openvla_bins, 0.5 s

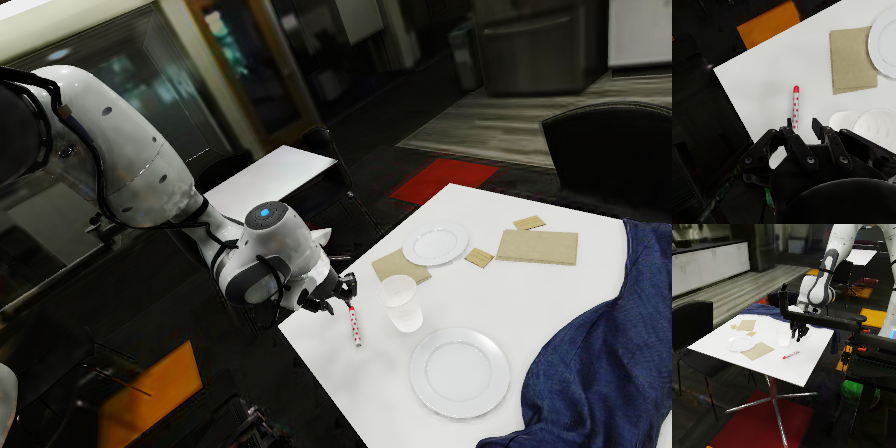R 8 191 784, 35 60 72, 91 -39 -11, 42. Camera 659, -39 -77 -51

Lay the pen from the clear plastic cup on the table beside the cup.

done
